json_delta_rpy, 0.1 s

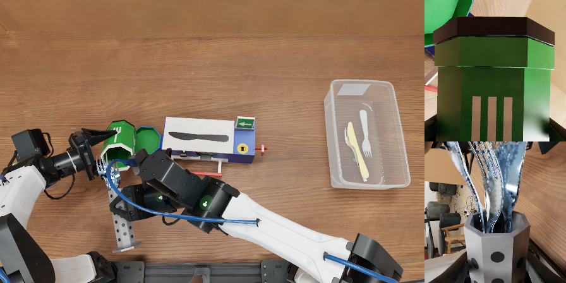R 149 166 223, -9 86 -51, 29 -47 -83, 37. L 312 220 144, 48 -81 -32, 62 6 79, 72. Camera 53 -32 861, 35 1 -94, -1 -100 -1

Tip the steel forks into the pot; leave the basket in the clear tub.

{"right": {"position": {"x": 0.4, "y": 0.0, "z": -0.2}, "grip": 0.00}, "left": {"position": {"x": -3.6, "y": 0.8, "z": 5.8}, "rotation": {"roll": -0.3, "pitch": 0.6, "yaw": 0.0}, "grip": 0.34}}
